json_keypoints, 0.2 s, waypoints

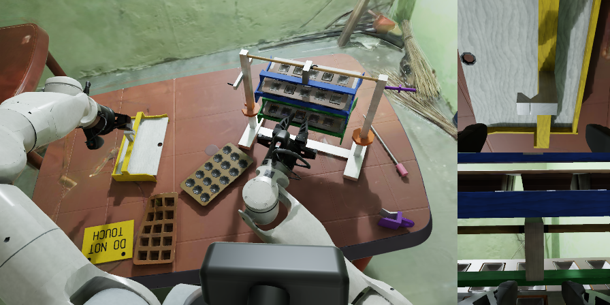R 528 -46 193, 94 -33 -1, -33 -94 -1, 29. L 543 464 159, 42 2 -91, -3 100 0, 61. Camera -4 -11 851, 54 17 -82, 9 -99 -14
{"right": {"points": [415.0, -6.6, 193.7, 536.3, -23.1, 193.0, 520.1, -69.4, 192.7]}, "left": {"points": [492.9, 461.5, 268.2, 542.0, 504.0, 159.5, 544.6, 423.4, 159.1]}}

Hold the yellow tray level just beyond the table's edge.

{"right": {"points": [414.9, -6.5, 193.9, 536.4, -22.8, 193.0, 520.0, -69.6, 192.7]}, "left": {"points": [497.9, 462.3, 260.0, 547.1, 504.4, 151.3, 549.8, 424.4, 151.0]}}
